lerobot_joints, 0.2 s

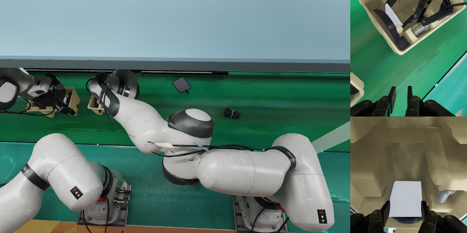R joints -89 -71 128 -73 103 135 99, 430 421 89, 6 64 -77, -100 8 -1, 54. L joints -44 -79 86 -144 61 99 34, 310 529 145, 0 -35 -94, -64 -72 27, 23. Camera -106 -1 931, 46 4 -89, 4 -100 -3
{"right_j1.pos": -89.0, "right_j2.pos": -70.8, "right_j3.pos": 128.0, "right_j4.pos": -73.2, "right_j5.pos": 102.6, "right_j6.pos": 134.6, "right_j7.pos": 98.6, "right_grip.pos": 61, "left_j1.pos": -43.6, "left_j2.pos": -79.2, "left_j3.pos": 86.5, "left_j4.pos": -144.4, "left_j5.pos": 60.6, "left_j6.pos": 98.8, "left_j7.pos": 34.3, "left_grip.pos": 26}

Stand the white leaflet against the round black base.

{"right_j1.pos": -89.0, "right_j2.pos": -70.8, "right_j3.pos": 128.0, "right_j4.pos": -73.1, "right_j5.pos": 102.7, "right_j6.pos": 134.6, "right_j7.pos": 98.5, "right_grip.pos": 76, "left_j1.pos": -43.6, "left_j2.pos": -79.2, "left_j3.pos": 86.5, "left_j4.pos": -144.4, "left_j5.pos": 60.6, "left_j6.pos": 98.8, "left_j7.pos": 34.3, "left_grip.pos": 26}
